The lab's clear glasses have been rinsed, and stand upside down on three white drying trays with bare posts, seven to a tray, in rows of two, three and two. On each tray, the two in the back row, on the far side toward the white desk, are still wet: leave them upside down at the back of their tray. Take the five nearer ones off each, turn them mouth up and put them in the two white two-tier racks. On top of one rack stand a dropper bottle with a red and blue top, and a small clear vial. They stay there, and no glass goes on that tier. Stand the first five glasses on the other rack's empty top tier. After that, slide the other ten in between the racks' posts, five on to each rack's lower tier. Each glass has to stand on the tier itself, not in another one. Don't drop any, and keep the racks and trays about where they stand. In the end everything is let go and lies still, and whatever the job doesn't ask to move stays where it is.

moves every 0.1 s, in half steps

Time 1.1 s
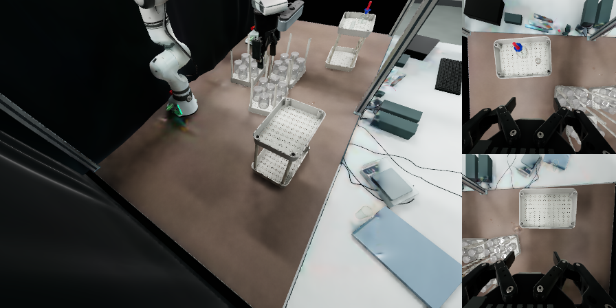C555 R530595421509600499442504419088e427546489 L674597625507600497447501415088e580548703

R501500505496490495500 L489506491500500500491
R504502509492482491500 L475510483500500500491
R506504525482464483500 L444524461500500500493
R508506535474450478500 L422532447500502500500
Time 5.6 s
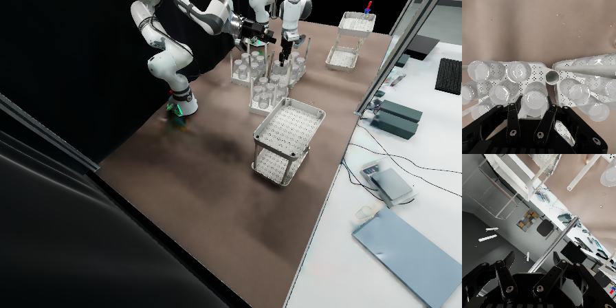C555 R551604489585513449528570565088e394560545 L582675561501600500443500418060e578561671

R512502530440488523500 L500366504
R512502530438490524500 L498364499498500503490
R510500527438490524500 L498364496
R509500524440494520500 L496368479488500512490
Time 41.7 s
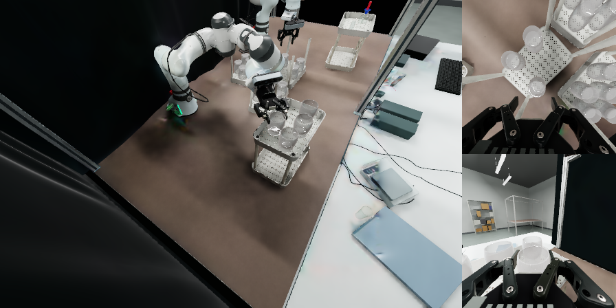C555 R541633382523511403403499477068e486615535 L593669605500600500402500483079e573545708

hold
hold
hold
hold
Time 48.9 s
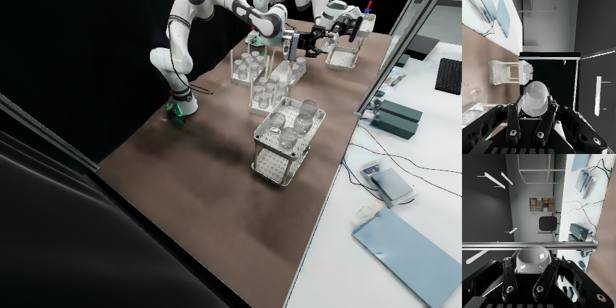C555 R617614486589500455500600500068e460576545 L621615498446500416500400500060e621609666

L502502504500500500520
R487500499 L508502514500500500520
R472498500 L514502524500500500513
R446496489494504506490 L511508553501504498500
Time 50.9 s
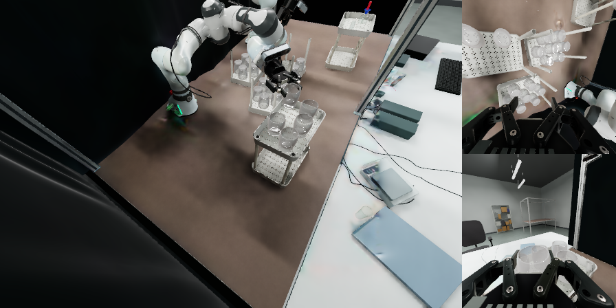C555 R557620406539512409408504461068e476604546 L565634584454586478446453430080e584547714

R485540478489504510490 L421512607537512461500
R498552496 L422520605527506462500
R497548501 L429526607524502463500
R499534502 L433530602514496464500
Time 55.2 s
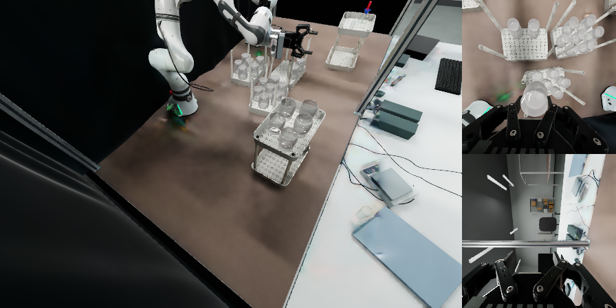C555 R602614492589500454500600499088e445557531 L548629607491599487439484422061e596553728

R502500504 L575456395470500524490e543522497
R502500504 L575474391467500525490e546524488
L579486384464498525490
L579488384463498527490
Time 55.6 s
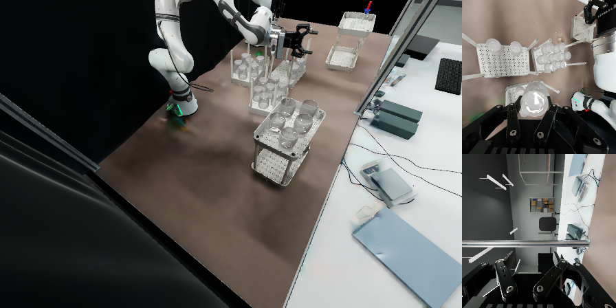C555 R602614492589500455500600500088e445557531 L565623585475590463445456429061e605557726

L579490384463498527490
L577488383463500527490
L578486381462500526490
L578486381462500529490
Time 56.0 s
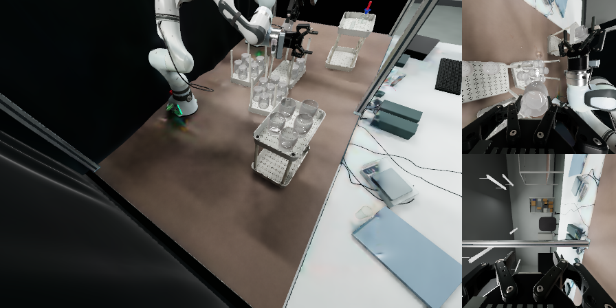C555 R602614492589500455500600500088e445557531 L582621562460570441458429444061e618568717

L581488381462498529490
L583488382463498527490
L585482383462498526490
L585482383462498526490
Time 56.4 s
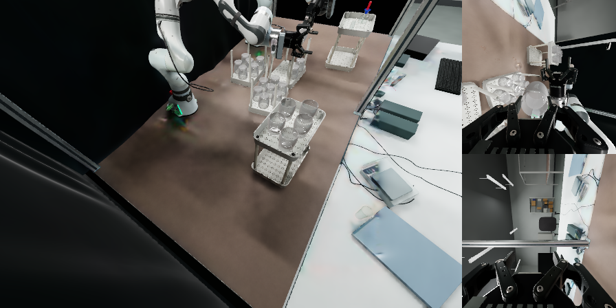C555 R602614492589500455500600500088e445557531 L600619538450543425475410466061e632591703

L585484383464498525490
L583484382464498525490
L581476385465500524490
L581478390468500523490e462592390
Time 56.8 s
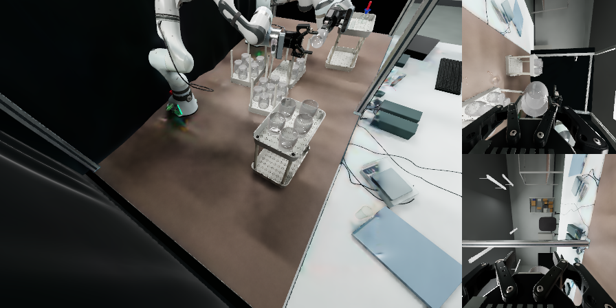C555 R602614492589500455500600500088e445557531 L617618516446513417493401489061e634618685

L553484401477500516490e449544396
L527476409482500511490
L496480435490500506490
L494494455
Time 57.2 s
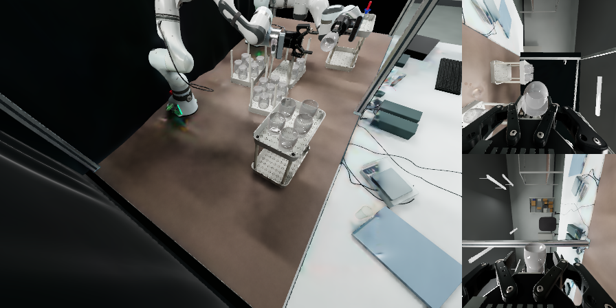C555 R602614492589500455500600500088e445557531 L621616499446501416500400499061e625624668

L493498484e487488483
L501488498e497482498
L503492502
hold
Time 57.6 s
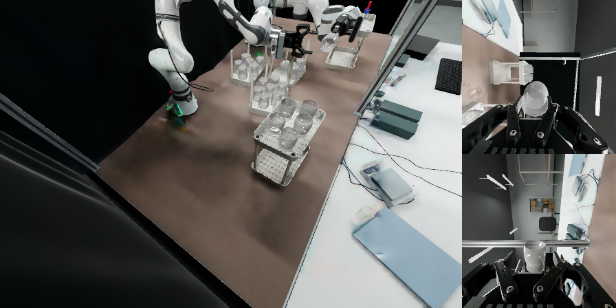C555 R602614492589500455500600500088e445557531 L621615498446501416500400499061e623623666

hold
L498494499
L500494500
hold
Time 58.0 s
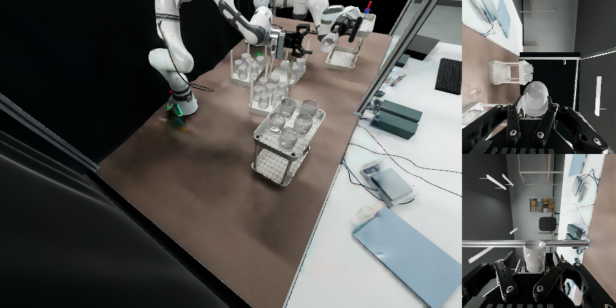C555 R602614492589500455500600500088e445557531 L621615498446500416500400500061e623623666

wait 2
R513500494
R526498487
R554498476
R570496471
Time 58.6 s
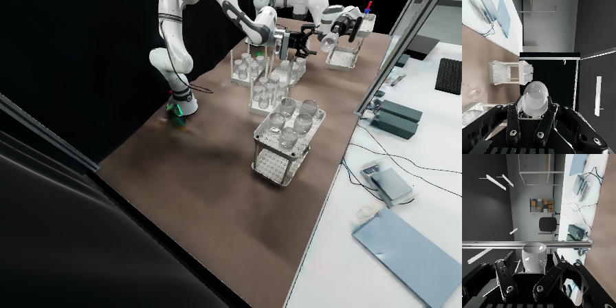C555 R609614489589500454500600500088e450561532 L621615498446500416500400500061e623622666

R563498474 Le500482500
R546498485 Le499480502
R518496497500498500460
R505496499500498500460
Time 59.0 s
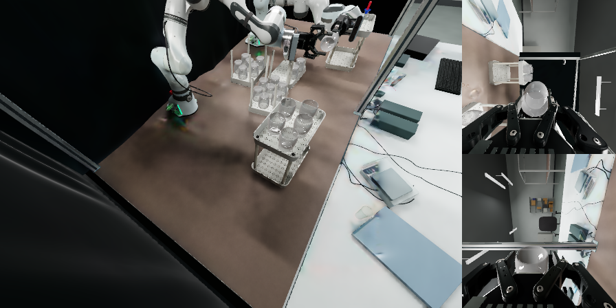C555 R617614486589500455499600500081e458566532 L621615498446500416500400500061e623620667

R498498499500500500460 L500506500
R499498502500500500460e499504506
R500496500499500497460
R500496500501500498460 Le498484499
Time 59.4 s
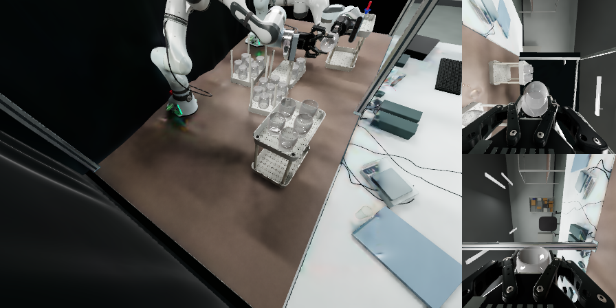C555 R617614486589500455499600500069e458566533 L621615498446500416500400500061e623620667

R500498500500500500460 L500500500500500500519e499484502
L501498503500500500519
R484498500 L506500513500500500519
R470500499 L515506525500500500512
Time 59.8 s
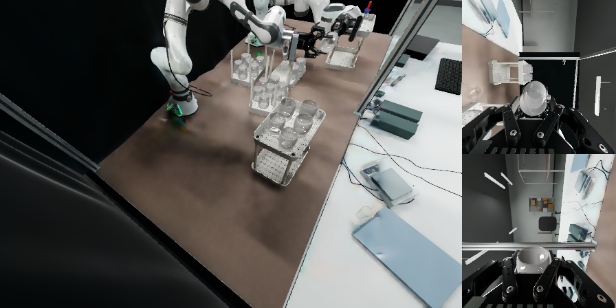C555 R616614486589501455499600500069e457565533 L621614500446500416500400500078e625618669

R435506488493506505490 L513512554503504495500
R414514473487512511490 L502516573504508489500e543468569
R392530446477524524490 L461526586508516479500e541448577
R389538433469530533490 L435530587510522471500
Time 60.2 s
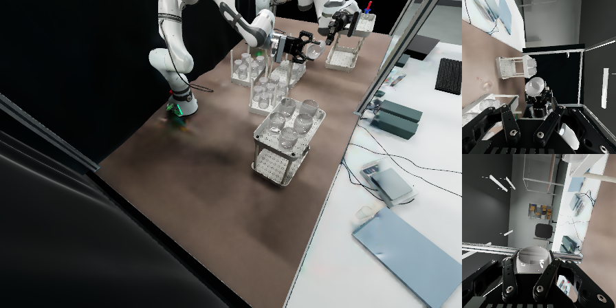C555 R598619478583506445485598488069e447560534 L618617514439508421489401498080e632612681

R387540425467524541490e451498541 L409536588511526465500
R386538429467516545490e452504546 L407540592512528463500
R385532428472504548490 L405542600513530461500
R383532432474498552490 L408540599514530460500
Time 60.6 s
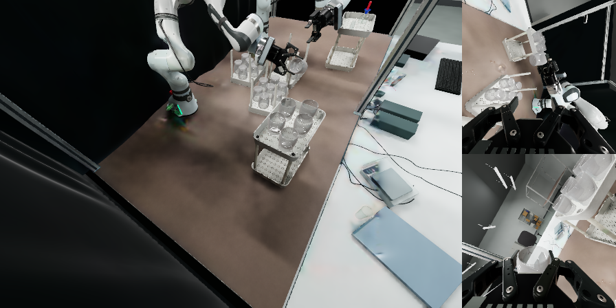C555 R575629463574518435452582468069e437559539 L597624533429532437462408496080e633598692

R385542428483490545490 L405536595515532455500
R392544428487488534490 L404532592516536453500
R410566429482490519490 L405532591516540449500
R421576421476496509490 L407532587517540447500
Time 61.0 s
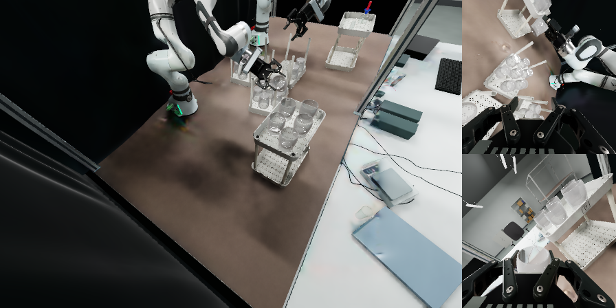C555 R553640447572527436437564456069e432554533 L575630553432563463431427504080e624580697

R433588424468500507490 L406536586516538445500e421402500
R436592423466502510490 L406540586516538445500e410404499
R442590417462506517490 L410542587512536447500
R442594420461508523490 L413540586510532450500
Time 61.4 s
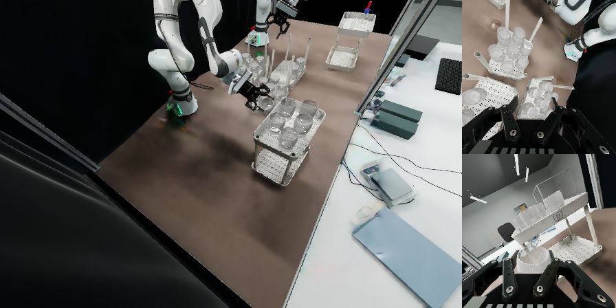C555 R539659430568518429430544444069e444557529 L554637571455588487412459522080e607562696

R443594418460512530490 L416544588508530451500
R443596423459512534490 L414546589508530451500
R454584436466512531490 L417542583506526455500
R463568444472512528490e581630559 L420542581505524459500
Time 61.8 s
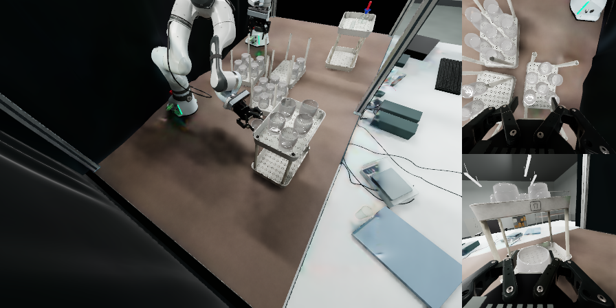C555 R527678415558512420419510443069e466576537 L534646589486599498410489542080e590552698

R478540459482510519490e548602549 L443552562504518470500
R486526476488506512490 L460562544503514479500
R497508494495502504490 L484582519501506491500
R494498494 L494594506
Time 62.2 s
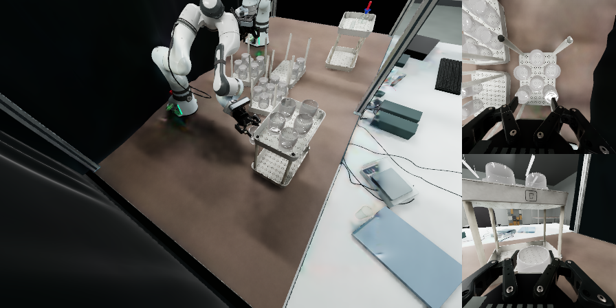C555 R524683411554511417416500446069e472590543 L526660598500600500413500550080e579549696

R499494495e499522518 L503576495
Re498532527 L504548493
L505516491
L507506495
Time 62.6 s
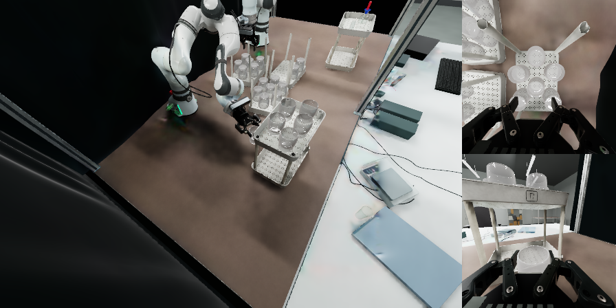C555 R524683411554511417416500445069e471593546 L525669598500600500413500550080e574549693

R497496494 L506498497
R500496496 L506498497
R502502504 L506500497
R501502505 L506500497
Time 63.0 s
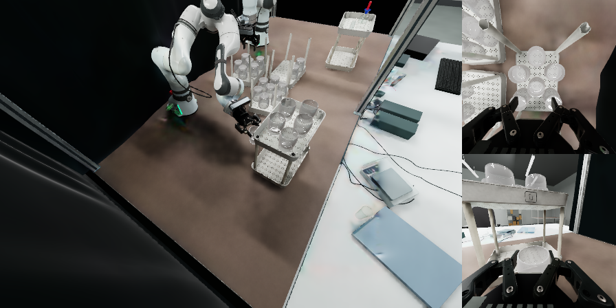C555 R524683410554511417416500446069e471592545 L526669598500600500413500549080e574549693

L504500498
hold
hold
hold
